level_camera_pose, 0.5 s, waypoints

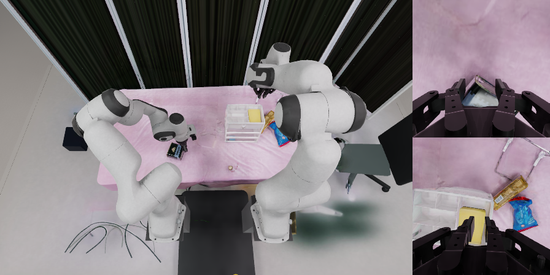R 278 972 745, -4 100 4, 99 3 11, 17. L -162 1269 587, 0 100 0, 32 0 -95, 44. Camera 1323, -2 89 45, 100 2 0
R569743436496600504599503511017 L459817397500600500532500405044

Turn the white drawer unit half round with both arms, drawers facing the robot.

R568750440490599505577505564017 L481773401506599512566505425026
